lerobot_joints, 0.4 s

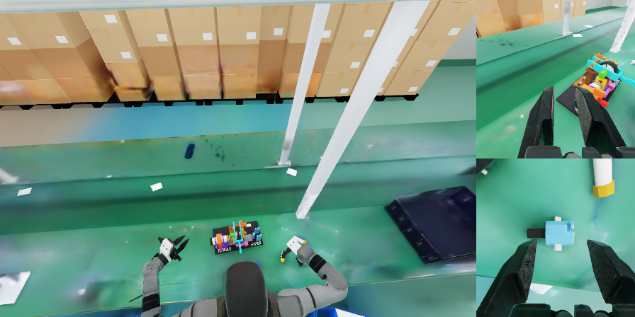R joints -31 -83 35 -20 69 76 -9, 205 -311 69, 19 -27 -94, 55 -77 33, 49. L joints 12 67 31 -4 -57 16 -55, 280 252 233, 73 -64 -23, -66 -75 0, 20. Camera -47 25 1129, 66 -4 -75, -7 -100 -1
{"right_j1.pos": -30.9, "right_j2.pos": -83.3, "right_j3.pos": 35.4, "right_j4.pos": -19.9, "right_j5.pos": 69.0, "right_j6.pos": 76.1, "right_j7.pos": -9.4, "right_grip.pos": 60, "left_j1.pos": 11.7, "left_j2.pos": 67.0, "left_j3.pos": 30.8, "left_j4.pos": -4.3, "left_j5.pos": -57.4, "left_j6.pos": 16.3, "left_j7.pos": -54.8, "left_grip.pos": 24}

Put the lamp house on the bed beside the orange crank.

{"right_j1.pos": -31.0, "right_j2.pos": -80.8, "right_j3.pos": 38.2, "right_j4.pos": -17.0, "right_j5.pos": 65.6, "right_j6.pos": 73.6, "right_j7.pos": -8.6, "right_grip.pos": 61, "left_j1.pos": 11.7, "left_j2.pos": 67.0, "left_j3.pos": 30.8, "left_j4.pos": -4.3, "left_j5.pos": -57.4, "left_j6.pos": 16.2, "left_j7.pos": -54.8, "left_grip.pos": 23}
